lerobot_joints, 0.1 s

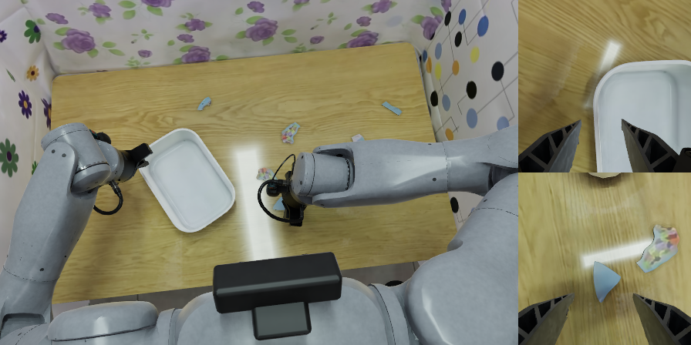R joints -19 -39 -20 -125 64 59 -7, 241 -72 63, 6 18 -98, 98 -19 2, 52. L joints 91 -38 -82 -118 -141 38 89, 338 263 114, 18 -9 -98, 42 -90 16, 37. Camera 70 16 960, 27 -3 -96, -12 -99 0
{"right_j1.pos": -19.4, "right_j2.pos": -39.3, "right_j3.pos": -20.3, "right_j4.pos": -125.2, "right_j5.pos": 64.0, "right_j6.pos": 58.7, "right_j7.pos": -7.1, "right_grip.pos": 63, "left_j1.pos": 90.9, "left_j2.pos": -38.3, "left_j3.pos": -82.0, "left_j4.pos": -118.0, "left_j5.pos": -141.5, "left_j6.pos": 37.9, "left_j7.pos": 88.8, "left_grip.pos": 44}

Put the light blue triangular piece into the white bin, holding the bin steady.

{"right_j1.pos": -7.5, "right_j2.pos": -48.5, "right_j3.pos": -31.1, "right_j4.pos": -121.4, "right_j5.pos": 72.1, "right_j6.pos": 58.7, "right_j7.pos": -9.8, "right_grip.pos": 63, "left_j1.pos": 87.9, "left_j2.pos": -36.2, "left_j3.pos": -78.8, "left_j4.pos": -115.7, "left_j5.pos": -144.2, "left_j6.pos": 36.7, "left_j7.pos": 88.2, "left_grip.pos": 44}
